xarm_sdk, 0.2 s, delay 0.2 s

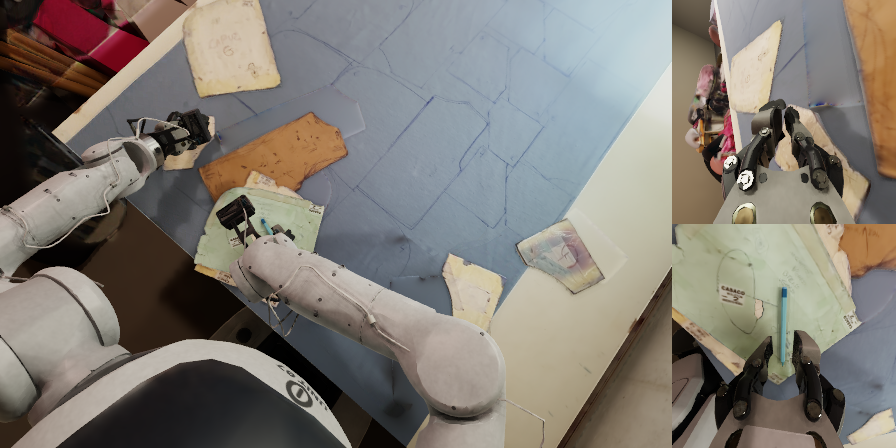R 249 232 50, 19 34 -92, 96 -26 10, 27. L 356 560 49, 86 8 -50, -33 -67 -66, 0. Camera 216 22 882, 18 15 -97, 64 -77 0
right.set_servo_cartesian([248.9, 231.5, 49.6, 173.8, -21.8, 77.2])
right.set_gripper_position(194)
left.set_servo_cartesian([355.9, 560.3, 49.3, -127.2, -33.6, -62.1])
left.set_gripper_position(0)

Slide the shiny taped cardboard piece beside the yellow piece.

right.set_servo_cartesian([250.7, 231.2, 89.1, 173.5, -21.8, 77.4])
right.set_gripper_position(4)
left.set_servo_cartesian([355.8, 560.3, 49.1, -127.2, -33.7, -62.0])
